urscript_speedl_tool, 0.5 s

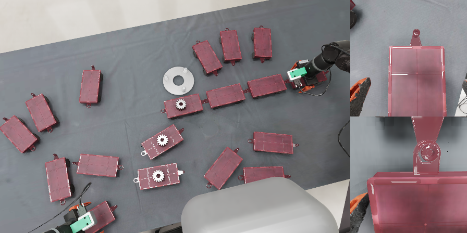R 533 895 436, -10 100 0, -24 -2 97, 96. L -281 845 -112, 43 87 24, 50 -1 -86, 98. Camera 923, 0 96 29, 100 0 0

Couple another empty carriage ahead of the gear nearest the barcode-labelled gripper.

speedl(in_tool([0.004, 0.000, 0.002, 0.00, -0.01, 0.01]), a=5) # right
rq_move(0) # right
speedl(in_tool([-0.016, 0.006, 0.006, 0.01, 0.00, -0.01]), a=5) # left
rq_move(1) # left
